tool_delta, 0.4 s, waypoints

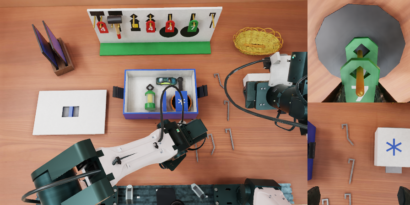R 283 579 226, -2 87 50, 100 0 4, 81. L 26 761 71, -4 100 -6, 73 -1 -69, 29. Camera 795, -1 95 32, 100 1 0

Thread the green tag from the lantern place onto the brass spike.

R500500500500500500499 L506500504501499500471
